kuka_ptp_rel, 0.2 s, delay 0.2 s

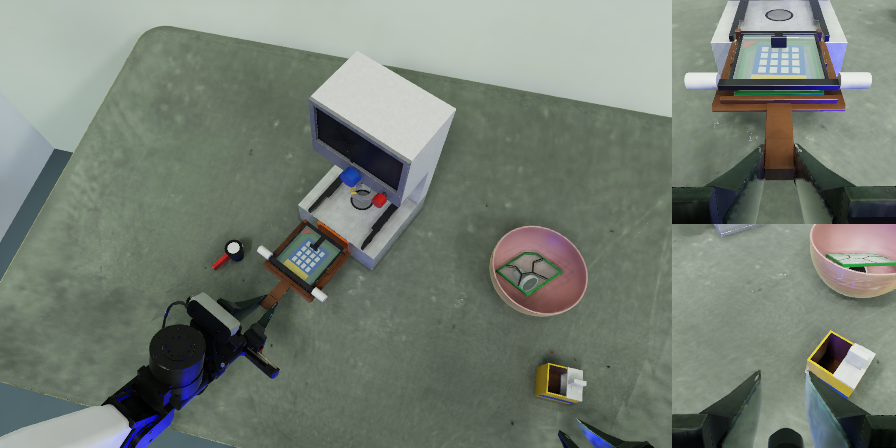R joints -28 55 25 -28 -50 -50, 244 -284 110, 63 51 -58, 61 -79 -3, 25. L joints -24 82 14 43 0 2, 321 159 71, 81 -37 -45, -41 -91 -1, 18. Camera 159 7 787, 40 10 -91, 24 -97 -1

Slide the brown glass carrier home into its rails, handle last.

R: GRIP(26.1)
L: PTP_REL {A1 -0.03, A2 1.48, A3 1.12, A4 0.37, A5 -0.03, A6 -0.02}
L: GRIP(0.0)
